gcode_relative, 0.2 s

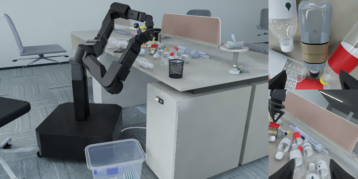R 445 -135 962, 45 89 9, 77 -44 45, 50. L 441 292 876, 12 0 -99, -15 99 -1, 75. Camera 528 -1825 1189, -10 93 -34, 99 11 0

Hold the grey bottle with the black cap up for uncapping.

T1 G91 G1 X0.0 Y0.0 Z0.0 A0.0 B0.0 C0.0 S49.8
T2 G91 G1 X4.6 Y1.8 Z-21.7 A0.2 B0.8 C0.1 S75.6
